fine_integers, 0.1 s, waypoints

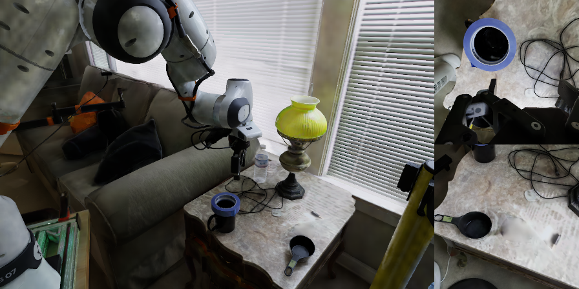R 628 223 216, 5 -2 -100, 65 76 2, 89. Camera 241 -444 717, 36 82 -45, 91 -41 0
62835,22264,21555,10713,29003,-27,8860

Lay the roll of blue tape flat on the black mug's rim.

61084,21788,22513,10772,29482,-117,8847
